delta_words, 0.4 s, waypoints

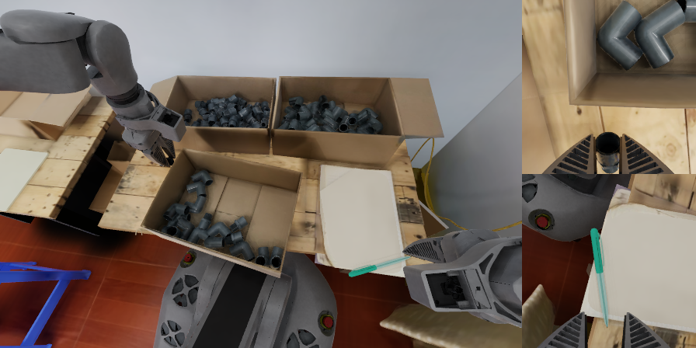R 244 460 58, 1 98 21, -10 -20 97, 34. L -303 511 348, -11 99 4, -30 1 -96, 22. Base. Camera 571, -7 87 49, 100 8 0

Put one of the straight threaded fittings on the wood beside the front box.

R right 1 away 1 tipaway 0 open 1 L down 22 near 4 close 6 B500500500
